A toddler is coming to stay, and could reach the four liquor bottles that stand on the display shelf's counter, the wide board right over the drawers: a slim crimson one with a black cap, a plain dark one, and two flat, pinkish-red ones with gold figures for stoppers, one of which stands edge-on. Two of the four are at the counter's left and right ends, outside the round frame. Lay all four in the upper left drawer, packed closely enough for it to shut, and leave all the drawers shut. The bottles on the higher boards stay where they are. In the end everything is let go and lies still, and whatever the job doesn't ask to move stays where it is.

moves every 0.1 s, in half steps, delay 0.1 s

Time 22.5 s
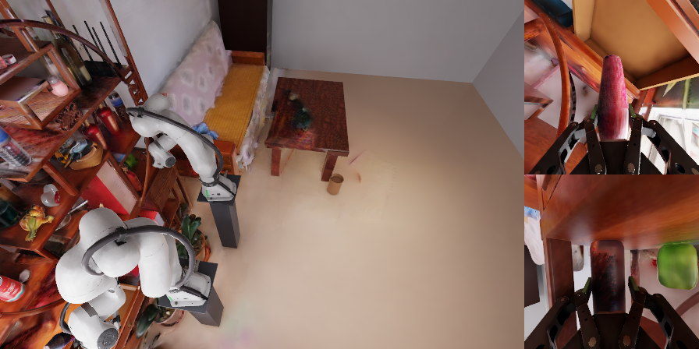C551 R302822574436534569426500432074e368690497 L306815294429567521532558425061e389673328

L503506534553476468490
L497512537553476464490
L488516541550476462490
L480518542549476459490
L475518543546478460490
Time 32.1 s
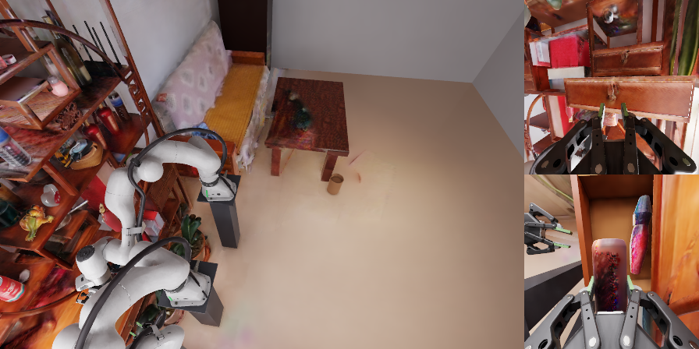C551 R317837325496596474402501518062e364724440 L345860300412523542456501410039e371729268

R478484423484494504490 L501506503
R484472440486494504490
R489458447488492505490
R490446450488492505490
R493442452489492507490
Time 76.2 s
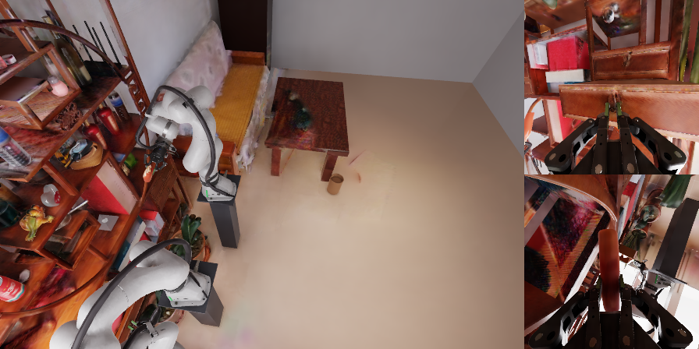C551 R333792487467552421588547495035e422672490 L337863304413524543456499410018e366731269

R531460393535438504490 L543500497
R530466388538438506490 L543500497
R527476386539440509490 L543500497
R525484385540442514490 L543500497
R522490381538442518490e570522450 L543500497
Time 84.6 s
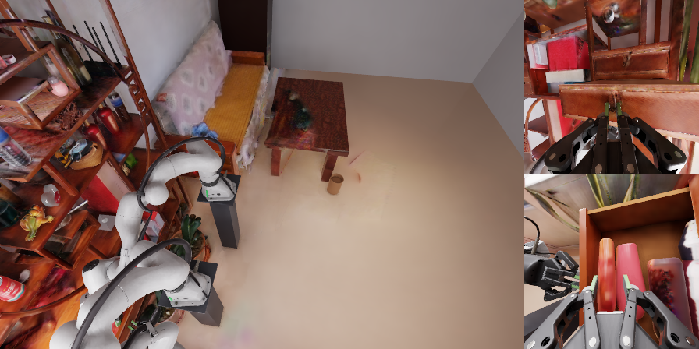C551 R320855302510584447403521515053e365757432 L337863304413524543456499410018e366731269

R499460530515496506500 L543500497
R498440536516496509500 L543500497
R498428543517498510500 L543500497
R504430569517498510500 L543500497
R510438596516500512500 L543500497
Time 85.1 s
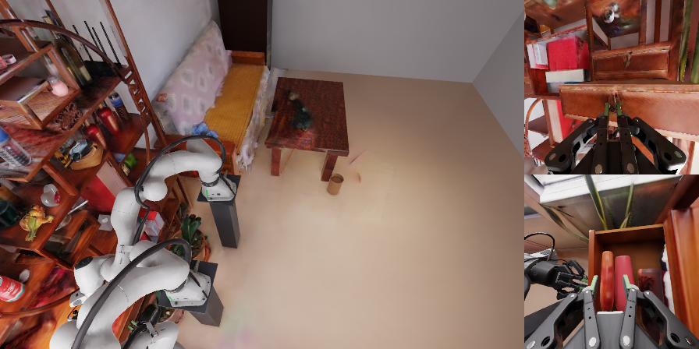C551 R317837299506584446402515513053e364746434 L337863304413524543456499410018e366731269

R514450628514500515500 L543500497
R518462653513500517500 L543500497
R526468679511502518500 L543500497
R530470695510502519500 L543500497
R538474707509502521500 L543500497
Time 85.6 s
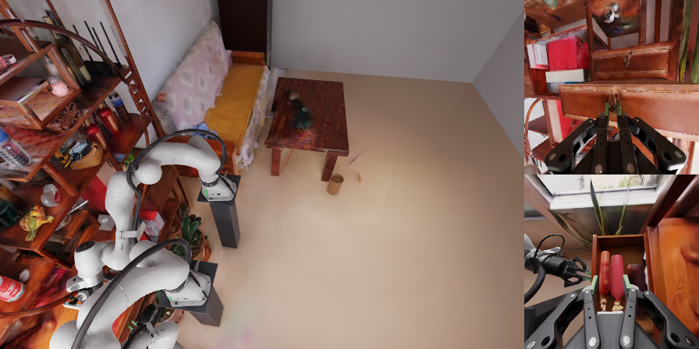C551 R315821311496581441401503512053e363723443 L337863304413524543456499410018e366731269

R546474713509502521500 L543500497
R551476707507502520500 L543500497
R554478702506502517500 L543500497
R555482684505502515500 L543500497
R554486667506502513500 L543500497
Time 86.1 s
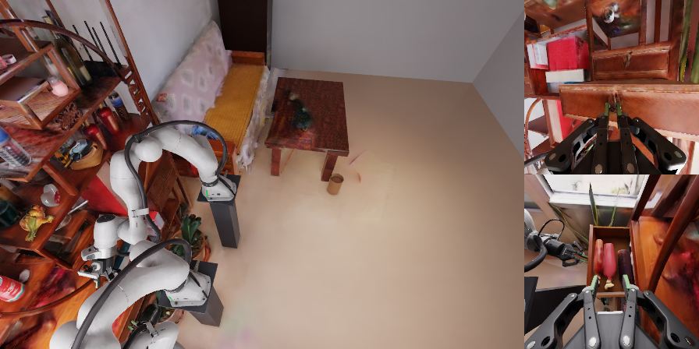C551 R318811337483576438402490515053e367702458 L337863304413524543456499410018e366731269

R552496634508502507500 L543500497
R547502606511500502500 L543500497
R539510576510500499500 L543500497
R530516556509500496500 L543500497
R522522545509500496500 L543500497
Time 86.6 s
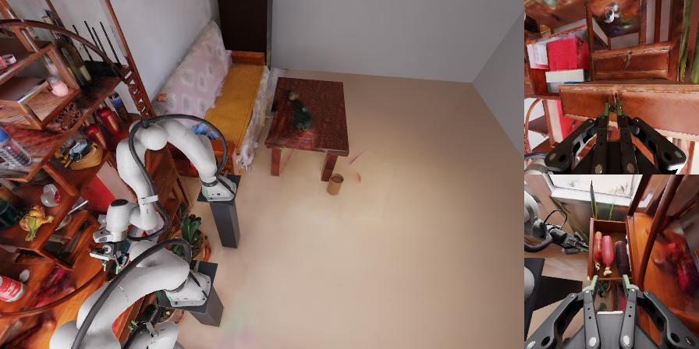C551 R322806350479575438402485515053e372693465 L337863304413524543456499410018e366731269

R519526539507500495500 L543500497
R518526536507500495500 L543500497
R517526535507500495500 L543500497
R515522530506502497500 L543500497
R510512519504502498500 L543500497
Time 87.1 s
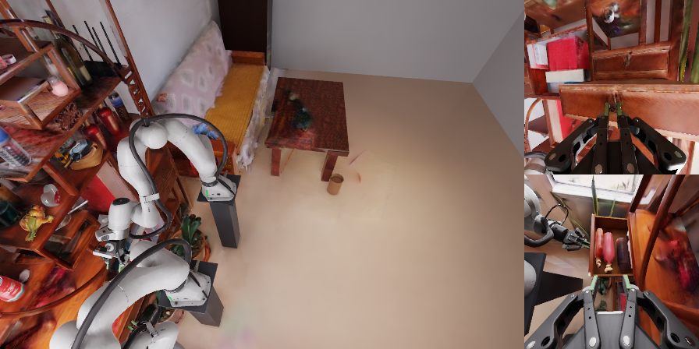C551 R324809354480577439402486514053e372692466 L337863304413524543456499410018e366731269

R506504510 L543500497
R500498504 L543500497
R495498501 L543500497
R496500500 L543500497
L543500497
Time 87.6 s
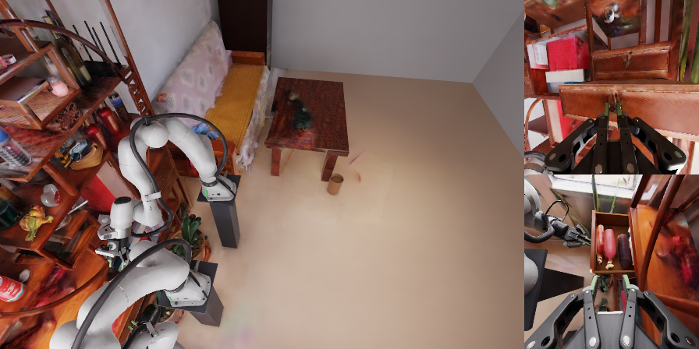C551 R325809355480578440402486515053e373691467 L337863304413524543456499410018e366731269

L543500497
R500502496 L543500497
R500502496 L543500497
R500502496 L543500497
R500500496 L543500497
L543500497
L543500497
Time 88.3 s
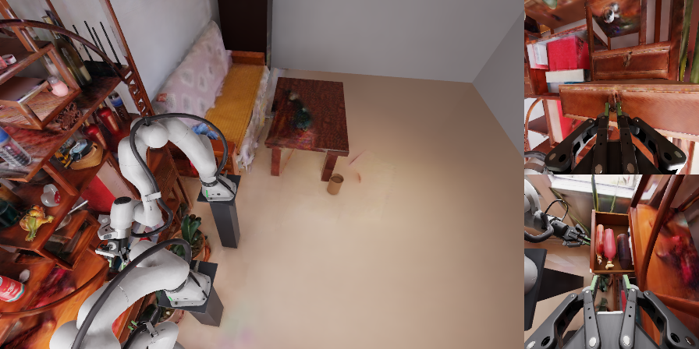C551 R325810355480578440402486514053e373691466 L337863304413524543456499410018e366731269

L543500497
L543500497
L543500497
L543500497
L543500497
L531500499
L519500499
L495500504
L473500507
L437500512
L402500517
L374500522
L361500524
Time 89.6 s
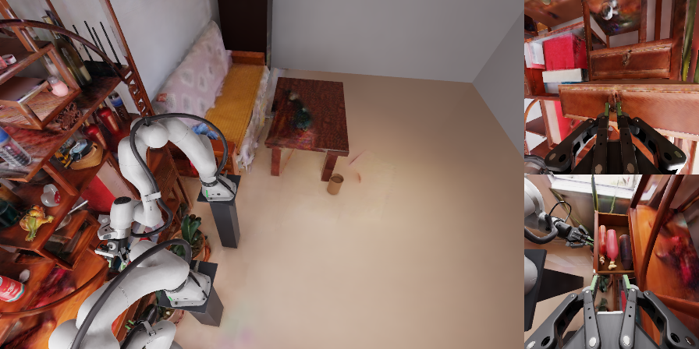C551 R325809355480578440402486515053e373691466 L331863304412523543456499410018e365731270

L361500524
L366500524
L371500523
L377500521501502494490
L387500520501502494490
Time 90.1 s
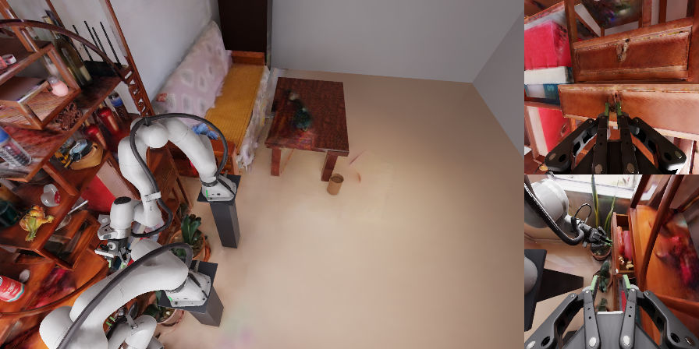C551 R325809355480578440402486515053e373691466 L304863308412522542456499410018e355729276

L397500519501502494490
L415500516
L428500514
L443500511
L455500511
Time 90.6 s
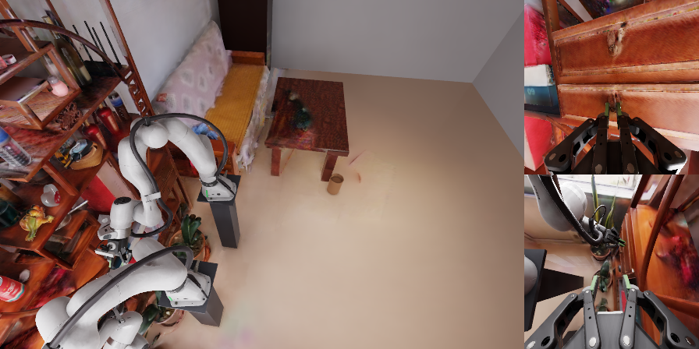C551 R325809355480578440402486515053e373691466 L290863311412523542457498410018e350728280

L465500508
L471500506
L471500506
L471500506
L483500506502502497521
L495500504502502497521
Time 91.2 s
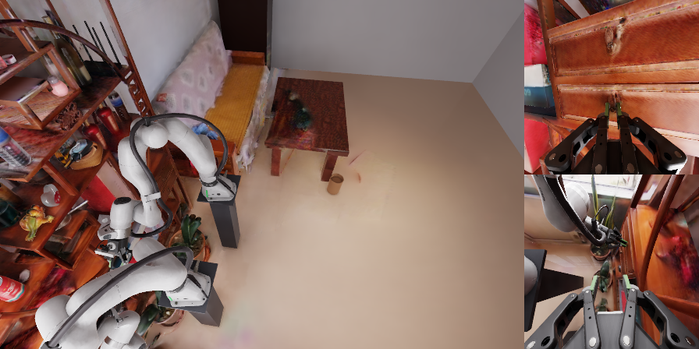C551 R325809355480578440402486515053e373691466 L288863311412523542456498410018e349728281

L506498501502502497521
L520496493502502497512
L543490481
L569484473
L583476467
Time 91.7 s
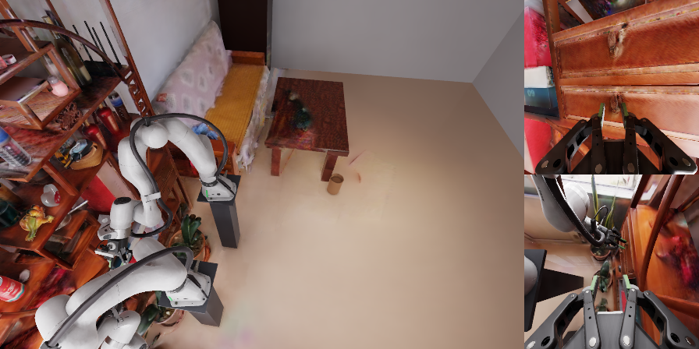C551 R325809355480578440402486515053e373691466 L292865311414526543455499411039e350728280

L589464461
L576458465504498505500
L559456469504498505500
L533460482504498505500
L517464491
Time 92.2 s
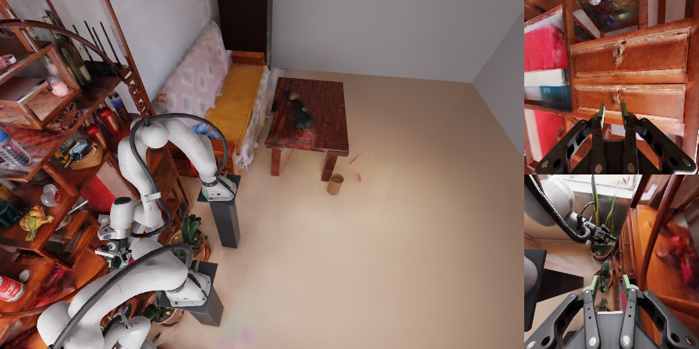C551 R325809355480578440402486515053e373691466 L305864305414526543455500411039e354727277

L506466497
L504468498
L504470498
L504470498
L505474496
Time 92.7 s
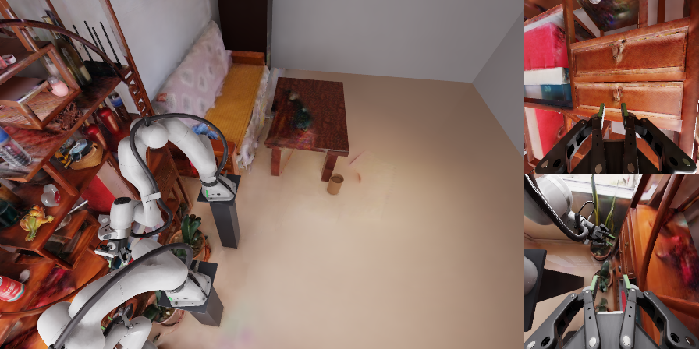C551 R325809355480578440402486515053e373691466 L305862306414525543455500411039e355726277

L503482495
L503490495
L501496498
hold
hold
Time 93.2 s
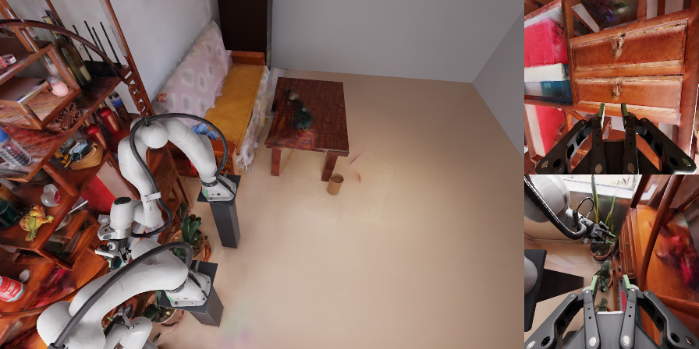C551 R325809355480578440402486515053e373691466 L306859305413524543455500410039e356724277

L498504499
L498504499
L498504499
L498504499
L498504499
L498504499
L498504499
L498504499
L499504502
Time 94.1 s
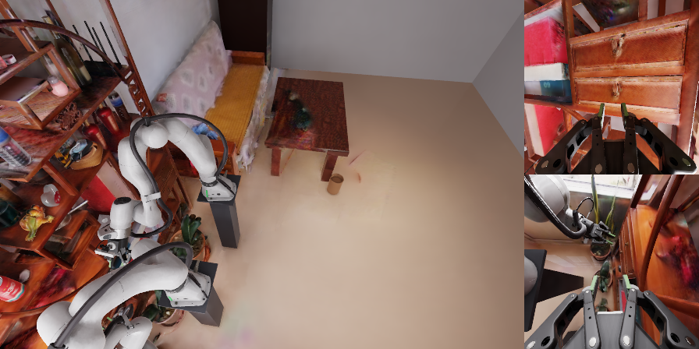C551 R325809355480578440402486515053e373691466 L306859305413524543456500410039e356723277

L499504502
L499504502
L499504502
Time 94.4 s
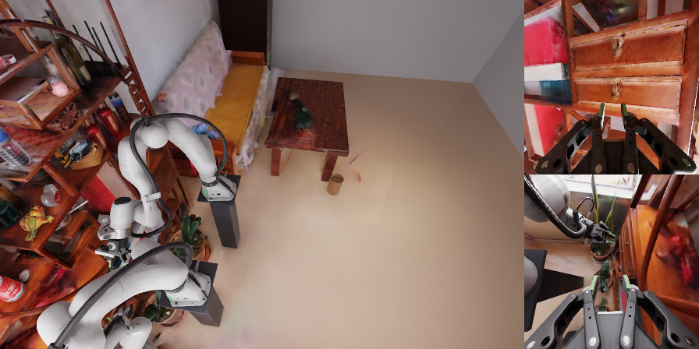C551 R325809355480578440402486515053e373691466 L306859305413524543456500410039e356723277

done
